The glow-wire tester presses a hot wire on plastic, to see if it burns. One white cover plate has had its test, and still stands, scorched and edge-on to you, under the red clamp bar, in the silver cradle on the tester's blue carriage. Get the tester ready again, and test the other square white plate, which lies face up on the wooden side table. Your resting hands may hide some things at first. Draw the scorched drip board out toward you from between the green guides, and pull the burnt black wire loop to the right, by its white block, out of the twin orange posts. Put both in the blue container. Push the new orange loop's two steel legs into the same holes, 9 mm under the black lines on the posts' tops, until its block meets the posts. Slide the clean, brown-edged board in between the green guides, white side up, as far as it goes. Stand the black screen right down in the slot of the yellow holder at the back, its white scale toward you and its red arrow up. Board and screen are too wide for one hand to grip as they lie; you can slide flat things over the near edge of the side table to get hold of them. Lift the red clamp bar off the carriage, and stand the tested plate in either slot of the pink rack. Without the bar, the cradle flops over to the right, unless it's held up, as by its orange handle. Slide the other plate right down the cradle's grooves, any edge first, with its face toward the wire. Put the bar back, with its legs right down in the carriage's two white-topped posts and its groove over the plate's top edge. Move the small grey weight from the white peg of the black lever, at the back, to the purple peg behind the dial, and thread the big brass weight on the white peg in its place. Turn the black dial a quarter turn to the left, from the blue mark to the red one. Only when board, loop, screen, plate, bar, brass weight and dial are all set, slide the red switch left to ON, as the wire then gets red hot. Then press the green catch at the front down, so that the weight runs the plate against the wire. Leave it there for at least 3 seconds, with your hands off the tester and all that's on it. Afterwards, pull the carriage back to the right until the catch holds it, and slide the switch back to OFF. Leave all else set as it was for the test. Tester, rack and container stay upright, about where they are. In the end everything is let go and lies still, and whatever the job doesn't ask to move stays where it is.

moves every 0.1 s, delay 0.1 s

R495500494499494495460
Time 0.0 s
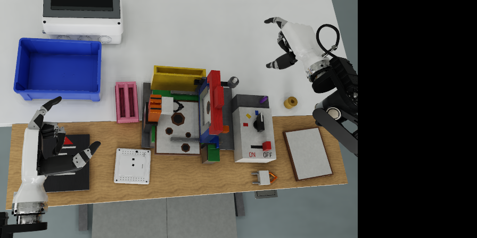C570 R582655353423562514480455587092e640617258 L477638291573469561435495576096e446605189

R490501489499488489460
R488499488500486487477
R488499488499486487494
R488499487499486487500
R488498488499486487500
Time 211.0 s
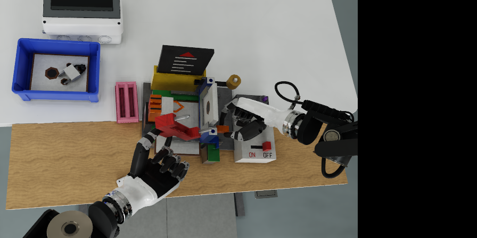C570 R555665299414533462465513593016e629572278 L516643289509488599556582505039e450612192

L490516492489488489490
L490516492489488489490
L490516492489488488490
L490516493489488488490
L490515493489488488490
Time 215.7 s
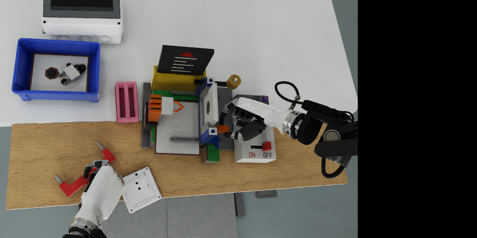C570 R555665299414533462465513593016e629572278 L483688269481596521574500567039e472616174

L500506500498500499490e507504502
L501504500e507504501
L501503500
L500505500
L500503500
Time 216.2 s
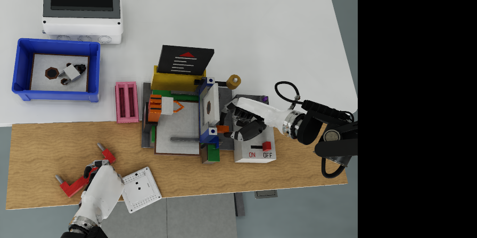C570 R555665299414533462465513593016e629572278 L483691269482597519574501567039e474617175

hold
hold
hold
L500501499500500500523
L500501499500500500523
L500501499500500500518
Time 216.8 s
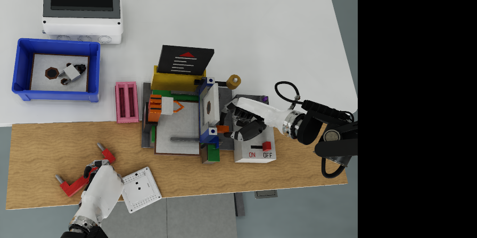C570 R555665299414533462465513593016e629572278 L483691269482597519574501567045e474617175

L500501499500500500505
hold
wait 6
L501488499
L503477498
L504475500502501501500
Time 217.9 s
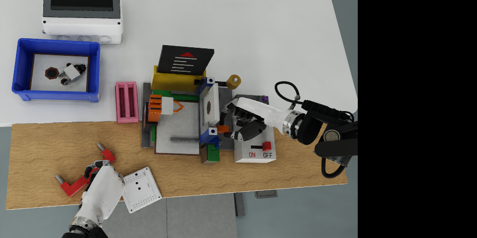C570 R555665299414533462465513593016e629572278 L484688269482597519574501567052e474617174

L505478502502503501500
L512480510505507502500
L519480517510510503500
L515487514507507502500
L515488513506506502500
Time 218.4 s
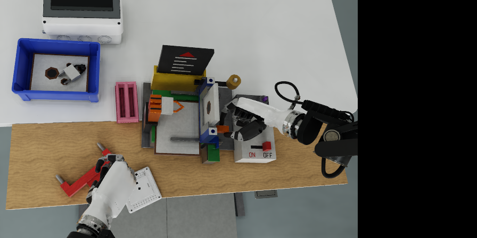C570 R555665299414533462465513593016e629572278 L490678272482594529581497559052e473615173

L522484517508509503500
L522483517508508502500
L526478520509509502500
L534472524511511502500
L535466528512512503500
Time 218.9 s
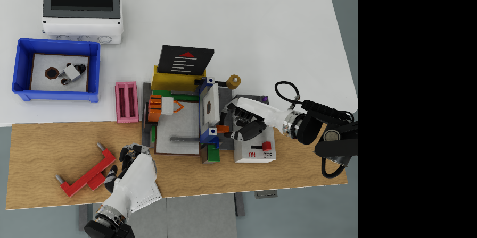C570 R555665299414533462465513593016e629572278 L502670280483588544589494545052e473618177

L534463528511511504500e490512525
L533461528511510505500e489512528
L530460528512509506500
L534462526512509504500
L537464524512510503500
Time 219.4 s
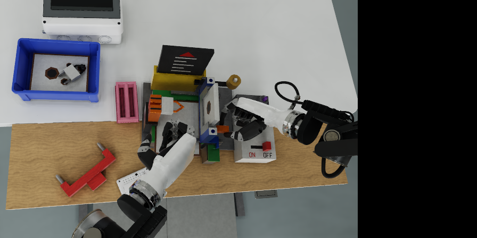C570 R555665299414533462465513593016e629572278 L520653292487577562596495526052e471624189

L535474520510509502500e496510536
L533482517507508500500e494507535
L525488515506507501500
L516491510504505501500
L513498509503504501500
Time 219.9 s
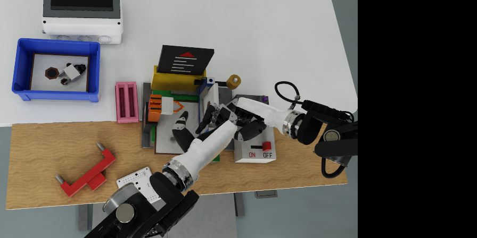C570 R555665299414533462465513593016e629572278 L536643300495568573599495511052e471629204

L513503510502504502500e494500522
L512503510502504502500e492499524
L507501511503503503500
L506502508502502502500
L506501506502502501500
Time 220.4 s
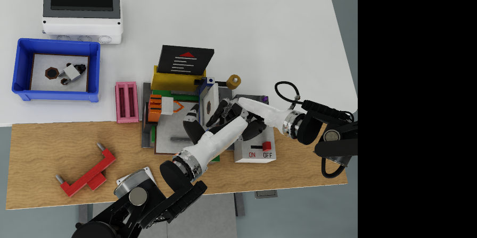C570 R555665299414533462465513593016e629572278 L542645304498565576600498505052e470629212

L505501505e494497513
L504501504501501501500e492496514
L501500506
L503501505501502501500
L504501504
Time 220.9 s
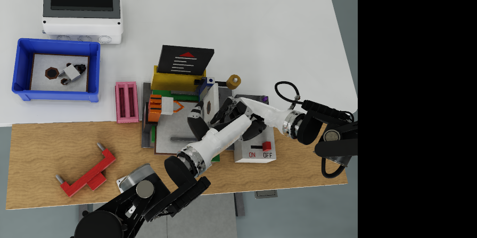C570 R555665299414533462465513593016e629572278 L544646306498564577600500502052e469629216

L502500502
L501499501e497498505
Le496498505
L498499502
hold
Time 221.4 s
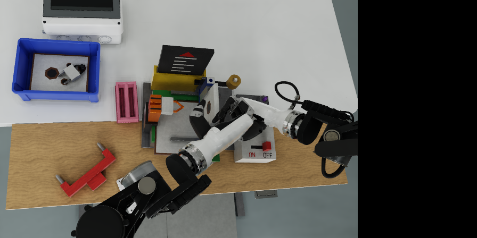C570 R555665299414533462465513593016e629572278 L545646307499564577600500501052e468628219

hold
hold
L500504505500500500477
L501507508500500500477
L502507508500500500490
L502504506
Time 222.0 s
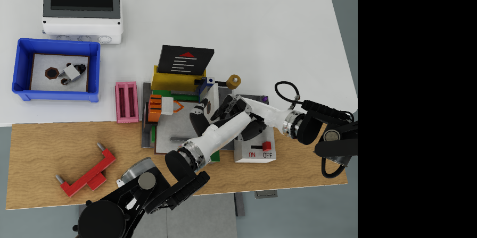C570 R555665299414533462465513593016e629572278 L545649309499564577600500501033e468628220

L501504505e496497509
L501503504e495496509
L498503505
L500504504
L501505503
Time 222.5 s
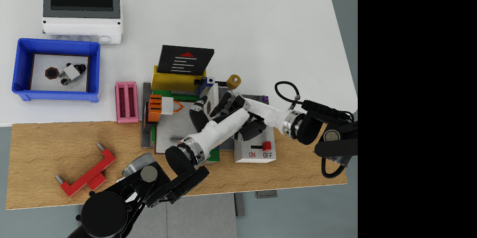C570 R555665299414533462465513593016e629572278 L545651311499564577600500501033e468627223

L501503503
L501501502
Le497498504
Le497498504
hold
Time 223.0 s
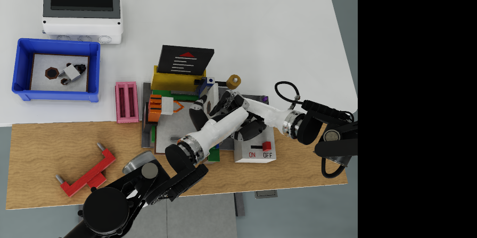C570 R555665299414533462465513593016e629572278 L546652312499564577600500501033e468627224

hold
hold
hold
L500500499500500500468
L500500499500500500468
L500500500500500500495
